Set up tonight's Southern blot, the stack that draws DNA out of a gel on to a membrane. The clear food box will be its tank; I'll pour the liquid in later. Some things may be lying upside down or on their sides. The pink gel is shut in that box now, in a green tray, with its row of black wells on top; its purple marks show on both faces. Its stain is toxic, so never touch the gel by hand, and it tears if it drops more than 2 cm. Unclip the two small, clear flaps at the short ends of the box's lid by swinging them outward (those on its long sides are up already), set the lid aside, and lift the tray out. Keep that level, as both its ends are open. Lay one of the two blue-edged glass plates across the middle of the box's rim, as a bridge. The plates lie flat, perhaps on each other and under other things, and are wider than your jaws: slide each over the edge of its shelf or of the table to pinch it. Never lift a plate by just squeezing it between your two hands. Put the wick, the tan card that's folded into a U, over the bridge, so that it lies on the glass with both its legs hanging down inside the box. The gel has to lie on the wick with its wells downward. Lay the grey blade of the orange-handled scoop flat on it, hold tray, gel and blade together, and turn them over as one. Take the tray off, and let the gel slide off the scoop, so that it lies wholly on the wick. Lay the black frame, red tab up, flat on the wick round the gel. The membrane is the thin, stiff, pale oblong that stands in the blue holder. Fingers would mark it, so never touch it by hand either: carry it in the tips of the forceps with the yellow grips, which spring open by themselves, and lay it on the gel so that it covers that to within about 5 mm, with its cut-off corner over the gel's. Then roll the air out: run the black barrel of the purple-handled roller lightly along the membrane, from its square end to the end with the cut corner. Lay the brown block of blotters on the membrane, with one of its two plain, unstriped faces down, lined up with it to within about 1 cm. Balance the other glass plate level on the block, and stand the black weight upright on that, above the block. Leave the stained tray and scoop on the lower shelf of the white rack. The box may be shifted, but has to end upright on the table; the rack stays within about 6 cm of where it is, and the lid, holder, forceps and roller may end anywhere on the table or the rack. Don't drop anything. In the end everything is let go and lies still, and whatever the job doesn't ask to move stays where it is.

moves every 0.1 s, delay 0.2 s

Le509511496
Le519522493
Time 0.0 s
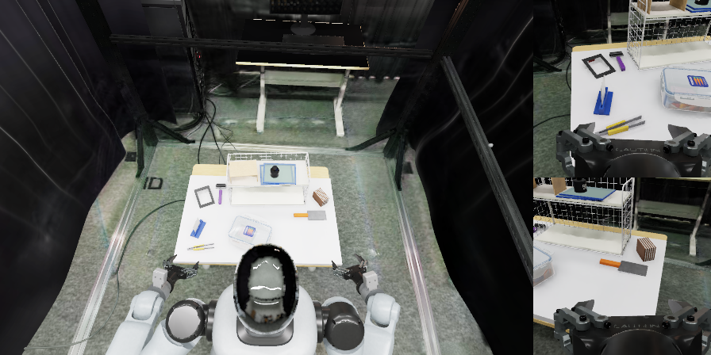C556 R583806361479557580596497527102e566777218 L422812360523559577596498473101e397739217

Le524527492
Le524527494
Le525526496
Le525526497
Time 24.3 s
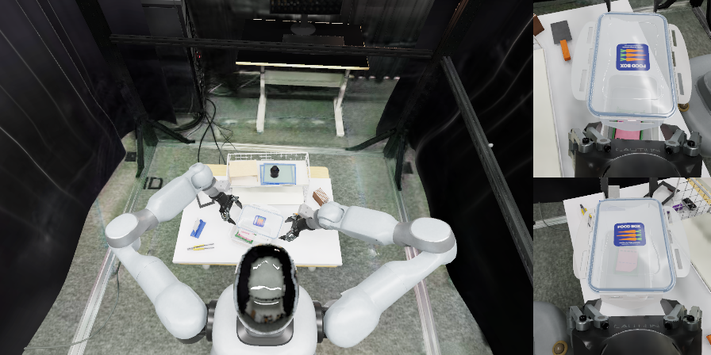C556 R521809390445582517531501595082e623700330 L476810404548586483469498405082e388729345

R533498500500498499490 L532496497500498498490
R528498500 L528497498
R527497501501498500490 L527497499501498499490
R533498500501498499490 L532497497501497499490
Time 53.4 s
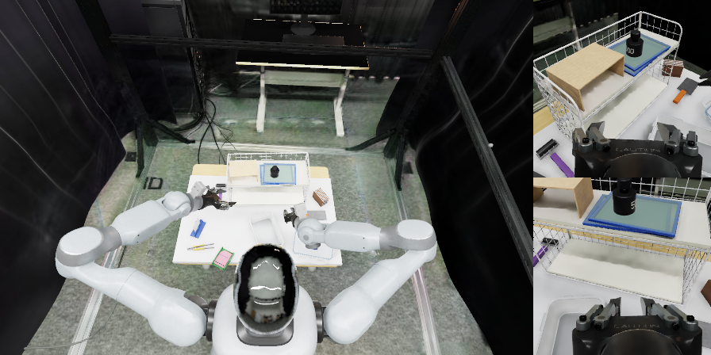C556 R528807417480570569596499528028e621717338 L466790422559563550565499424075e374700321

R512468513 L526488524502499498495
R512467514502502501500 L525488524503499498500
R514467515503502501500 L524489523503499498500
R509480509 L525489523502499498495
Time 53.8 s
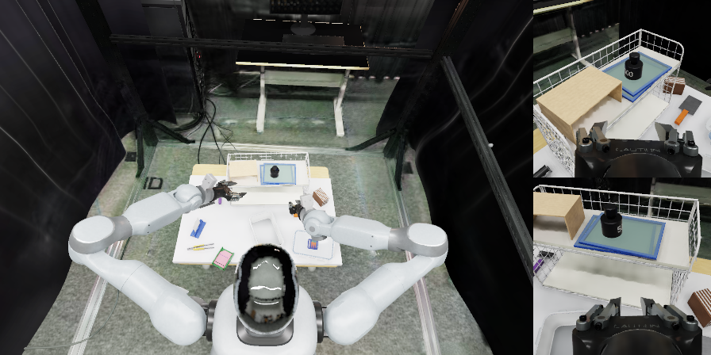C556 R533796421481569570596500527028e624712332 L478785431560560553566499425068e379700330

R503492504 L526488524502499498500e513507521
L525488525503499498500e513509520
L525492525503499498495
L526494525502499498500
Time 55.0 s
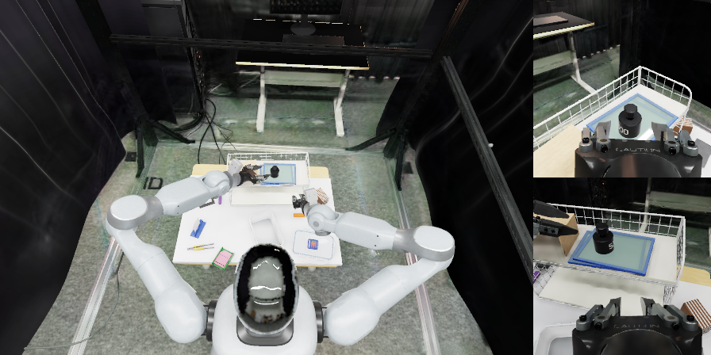C556 R536789424481568571597500525028e626710329 L504780450564552557567499426059e395705350

L504504506
L504502506
L504502505
L504502505501499500500
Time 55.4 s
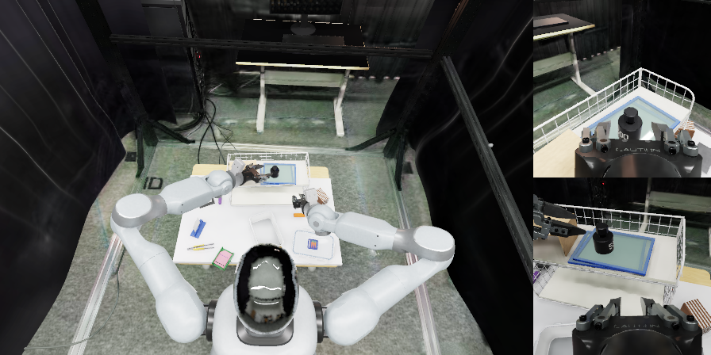C556 R536789424481568571597500525028e626710329 L506781452564551558568499426059e398706352

L504502505
L502502503
L500500503
L499500502
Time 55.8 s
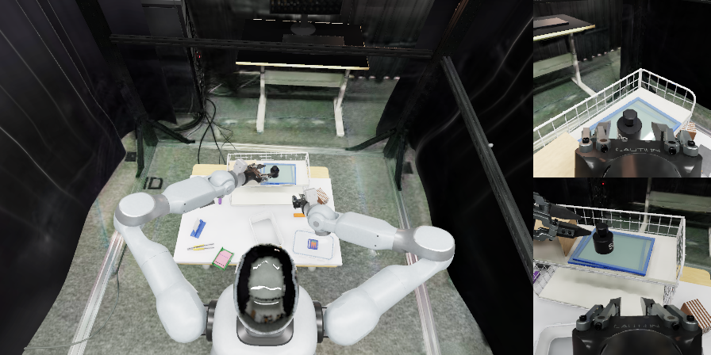C556 R536789424481568571597500525028e626710329 L508782454564551558568499427059e399707354

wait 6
L506505505
L510509509
L510510509
L506507508
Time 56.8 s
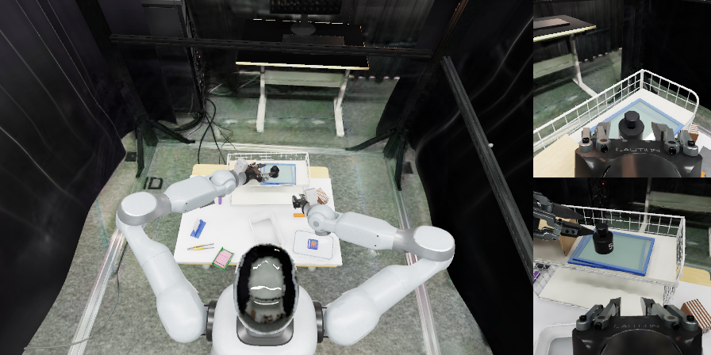C556 R536789424481568571597500525028e626710329 L509783455563550559568499427059e401708355

L505505506
L505504505
L504503504
L504503504
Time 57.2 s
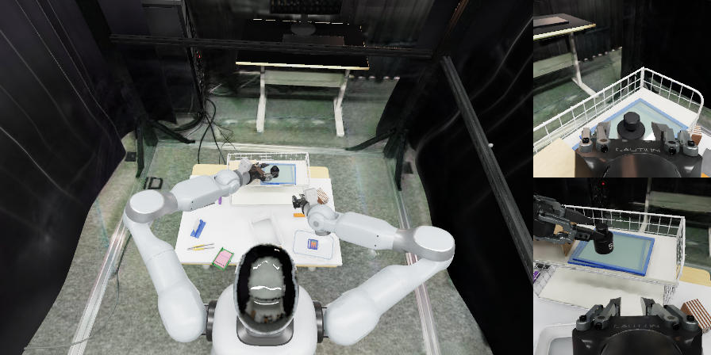C556 R536789424481568571597500525028e626710329 L512786458563550559568499427059e405710358

L504503504
L504503503
L503502503
L502501501500500499460
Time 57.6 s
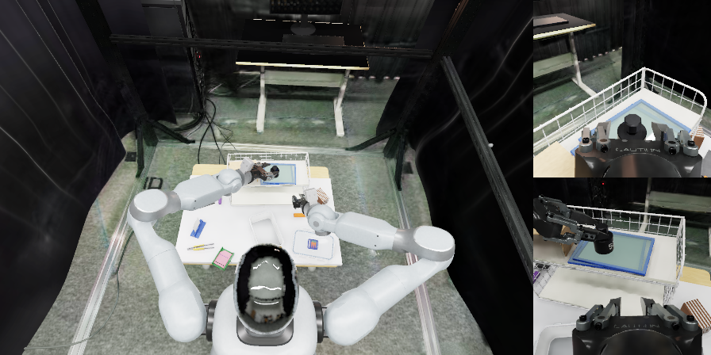C556 R536789424481568571597500525028e626710329 L514788460563550559569499427059e407711359

L501500500500500499460e498505500
L500501499500500500461
L499500500500500500480
L499500500500500500487
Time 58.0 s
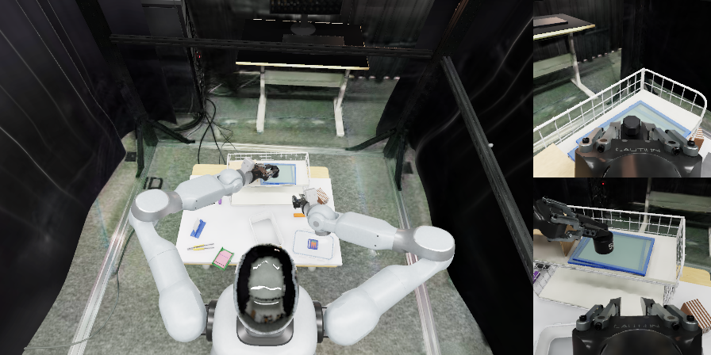C556 R536789424481568571597500525028e626710329 L515788460564550559568499427030e407712360

L499500500500500500487
L499500500500500500487
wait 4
L499487497
L498474493
L496470483
L496474473502501499490
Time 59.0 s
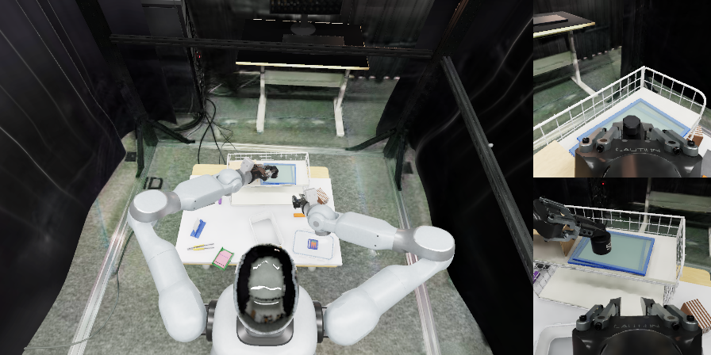C556 R536789424481568571597500525028e626710329 L513787459563551558569499427024e405711358

L495483466e474499479
L495486465500502500490e474503478
L495484466
L496484469501502499490
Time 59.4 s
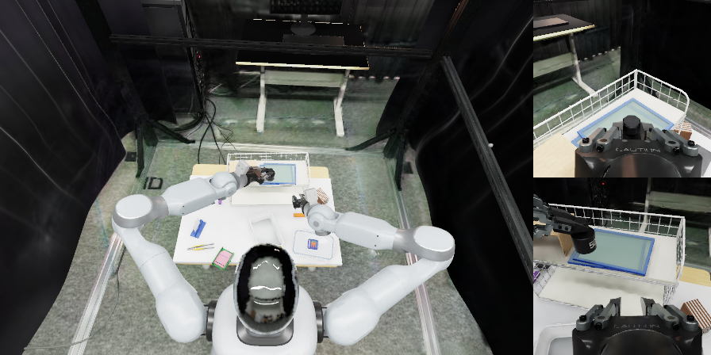C556 R536789424481568571597500525028e626710329 L509780449563551559568499427024e396708351

L492492471502502499490
L486502471
L489504480
L491508487501502499490e488512487
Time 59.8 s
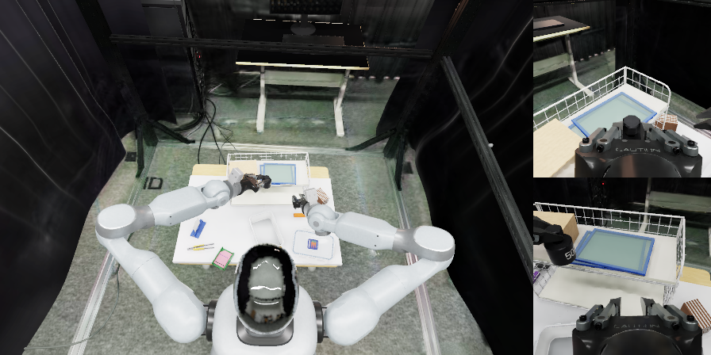C556 R536789424481568571597500525028e626710329 L504778436564551558567499426024e387708343

L487515490e488516486
L484519491
L488518494
L488522495
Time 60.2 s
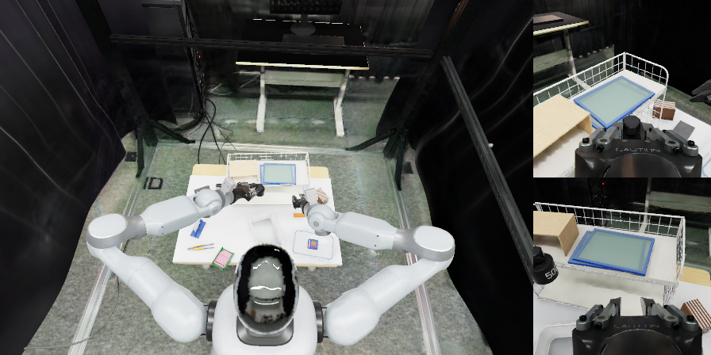C556 R536789424481568571597500525028e626710329 L497785431564551557566500425024e381713337

L482529497
L488516500
L489515500500501499490e496513494
L488519499e495516493
